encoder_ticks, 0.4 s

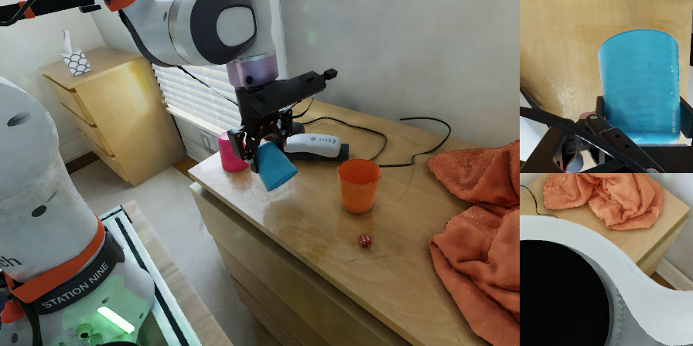R joints 21 -3 -15 -159 -10 152 -76, 364 29 76, -7 -8 -99, -100 0 7, 66. Camera 98 -380 438, 40 67 -62, 78 -61 -16
2284,2010,1874,243,1933,3774,1180,66

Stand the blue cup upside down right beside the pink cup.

2335,2007,1790,256,2417,3725,683,26
